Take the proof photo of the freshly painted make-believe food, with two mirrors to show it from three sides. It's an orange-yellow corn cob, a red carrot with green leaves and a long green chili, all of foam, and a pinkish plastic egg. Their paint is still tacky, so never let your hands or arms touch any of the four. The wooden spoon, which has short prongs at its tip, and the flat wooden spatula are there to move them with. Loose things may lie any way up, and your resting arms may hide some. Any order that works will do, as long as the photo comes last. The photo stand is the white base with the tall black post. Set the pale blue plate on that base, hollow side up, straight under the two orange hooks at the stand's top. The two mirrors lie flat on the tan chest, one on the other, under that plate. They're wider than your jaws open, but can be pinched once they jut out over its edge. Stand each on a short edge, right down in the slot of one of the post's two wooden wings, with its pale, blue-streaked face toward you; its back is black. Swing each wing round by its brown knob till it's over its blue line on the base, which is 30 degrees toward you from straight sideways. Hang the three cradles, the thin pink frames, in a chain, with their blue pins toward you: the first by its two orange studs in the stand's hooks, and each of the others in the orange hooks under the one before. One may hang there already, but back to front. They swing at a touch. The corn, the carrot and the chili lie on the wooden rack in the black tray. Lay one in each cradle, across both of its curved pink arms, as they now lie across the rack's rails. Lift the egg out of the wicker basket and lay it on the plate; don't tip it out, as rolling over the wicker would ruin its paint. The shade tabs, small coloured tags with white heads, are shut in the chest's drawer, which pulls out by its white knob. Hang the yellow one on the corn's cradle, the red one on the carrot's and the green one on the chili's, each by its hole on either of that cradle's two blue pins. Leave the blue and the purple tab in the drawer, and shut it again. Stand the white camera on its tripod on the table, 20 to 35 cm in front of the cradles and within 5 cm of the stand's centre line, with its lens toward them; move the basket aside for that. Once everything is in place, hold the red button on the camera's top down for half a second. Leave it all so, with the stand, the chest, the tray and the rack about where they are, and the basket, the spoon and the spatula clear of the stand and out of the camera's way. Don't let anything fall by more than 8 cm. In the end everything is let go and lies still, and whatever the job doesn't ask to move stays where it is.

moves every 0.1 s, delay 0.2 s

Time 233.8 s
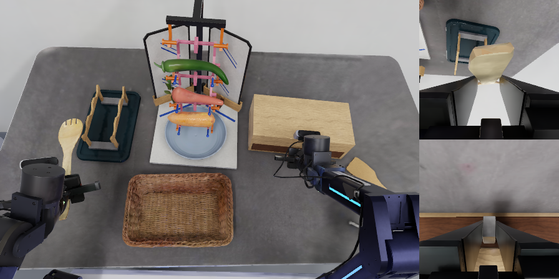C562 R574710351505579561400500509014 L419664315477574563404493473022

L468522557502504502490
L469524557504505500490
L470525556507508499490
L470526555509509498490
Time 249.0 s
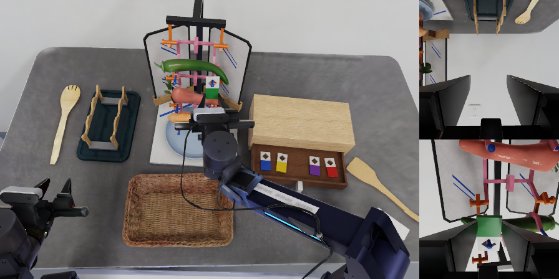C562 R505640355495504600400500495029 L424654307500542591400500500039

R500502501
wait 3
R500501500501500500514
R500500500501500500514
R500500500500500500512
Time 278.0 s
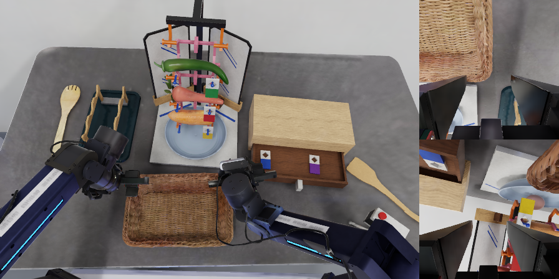C562 R529687336500547588403520489042 L451684312504599514400504501049

R563511476481506505500 L499513499
R561515473478510510500 L499507499
R553521469474513513500 L498503499
R546524466472515515500 L497502498
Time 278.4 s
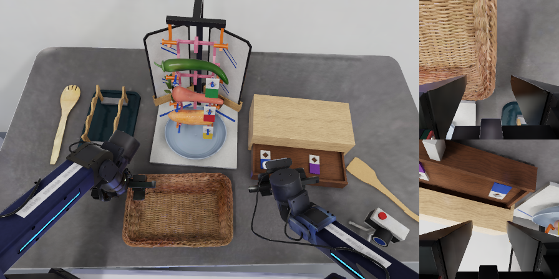C562 R558690327505567574401515493042 L452691311502600509400502500049

R530528480479512512500 L497502498
R516531493486507508500 L497503498
R505529509494503504500 L498502497
R502525520 L498501498
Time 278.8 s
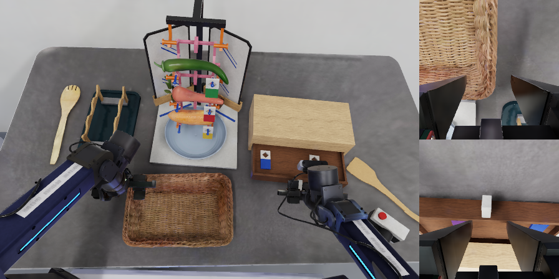C562 R571699319505585552400502507042 L452691311501600509400501500049

R501513530
R502502536503499501500
R502495539504499501500
R502494540504499500500
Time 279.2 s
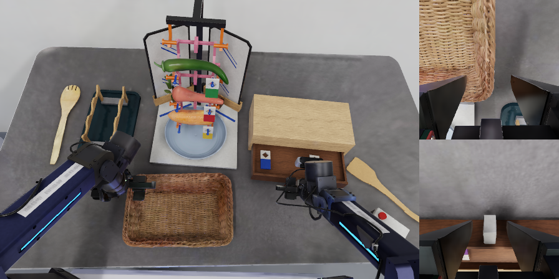C562 R572709327504588546400500509042 L451691311500600509400500500049

R502493540504499500500
R502494540503500500500
R501494537503500500500
R501494533503499500500
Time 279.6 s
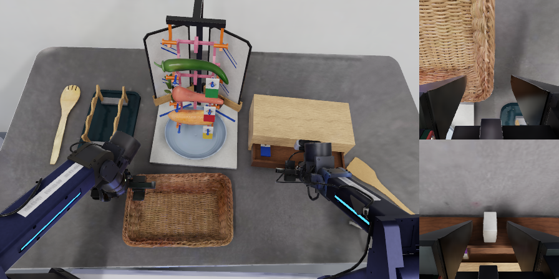C562 R574710340504588547400500509042 L451691311500600509400500500049

R501494525
R501494520
R500494517
R500495518
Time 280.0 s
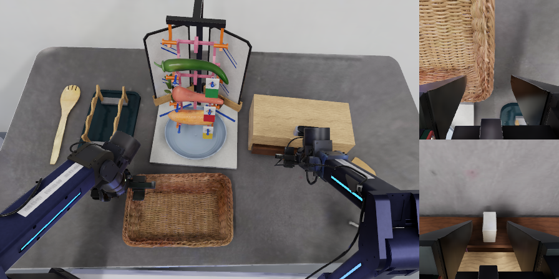C562 R574710349504588547400500509042 L451691311500600509400500500049

R500495513
R500494508
R500494507503500501500
R500494507503500501500
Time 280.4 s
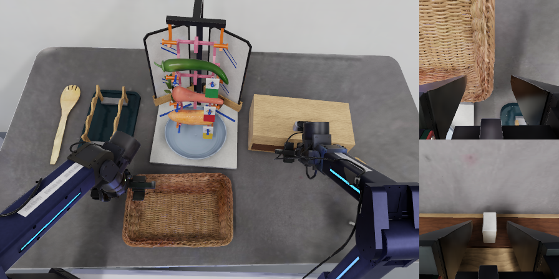C562 R575710351504588547400500509042 L451691311500600509400500500049

R500494507503500500500
R500494507503500500500
R499494507503500500500
R499494507503500500500
R499495506503500500500
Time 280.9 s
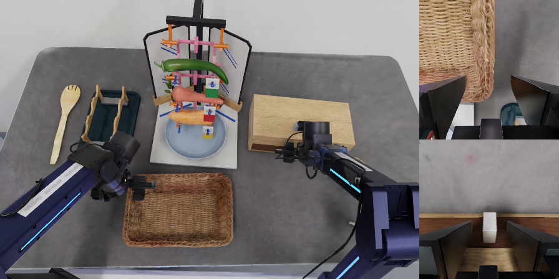C562 R575710351504589546400500509042 L451691311500600509400500500049

R499495506503500500500
R499495506503500500500
R500495506503500500500
R499488495 L501507499
R498481484 L501515499
R502475470500503500520 L501519501
R507480457495505500520 L502519502
